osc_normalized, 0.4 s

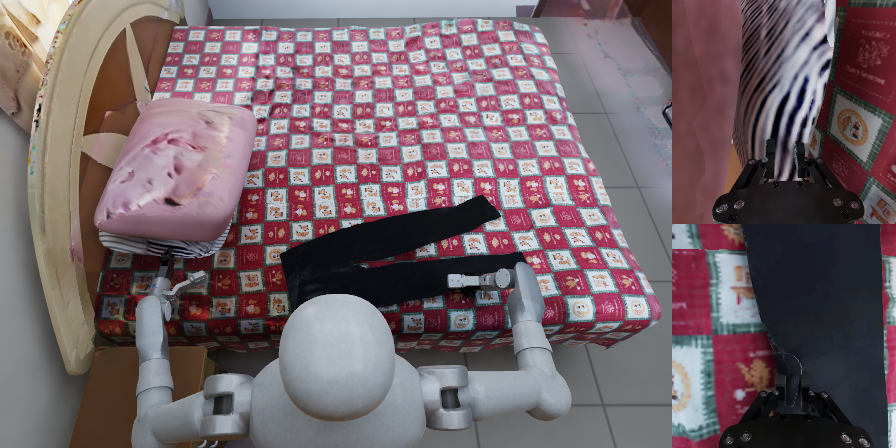R 394 -461 27, 26 34 -90, 97 -6 25, 12. L 525 551 112, 92 7 -37, -38 6 -92, 19. Camera -81 10 1393, 48 -3 -88, -5 -100 0

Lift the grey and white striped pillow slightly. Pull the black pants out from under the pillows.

[-0.002, -0.015, 0.002, 0.000, 0.000, 0.000, 1.00, 0.000, 0.000, 0.000, 0.000, 0.000, 0.000, 1.00]
